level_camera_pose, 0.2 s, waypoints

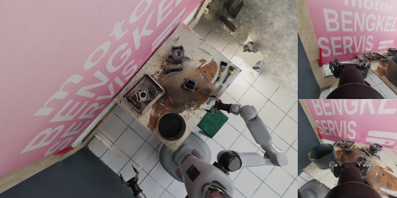R 431 1250 70, -77 57 27, 33 0 95, 101. L -162 1245 -419, -51 27 82, 85 3 53, 101. Camera 1499, 1 100 8, 100 -1 0
R608813267423557527533500595101 L459811145449527582585503553101

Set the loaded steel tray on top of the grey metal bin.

R606813269423558527534501594092 L459812148449528581585502553092
